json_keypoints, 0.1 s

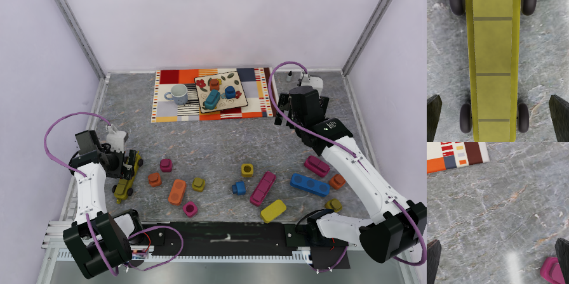R 331 -231 242, 83 -14 -55, -15 -99 1, 86. L 207 365 81, 48 -9 -87, -18 -98 0, 79. Camera -167 8 951, 49 3 -87, 1 -100 -3
{"right": {"points": [232.0, -214.6, 307.5, 339.4, -178.6, 241.2, 322.9, -283.5, 242.6]}, "left": {"points": [148.7, 376.0, 185.5, 197.7, 316.7, 80.9, 215.9, 413.9, 81.1]}}

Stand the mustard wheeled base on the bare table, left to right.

{"left": {"points": [153.6, 374.8, 159.4, 203.3, 316.3, 54.9, 221.3, 412.8, 55.5]}}
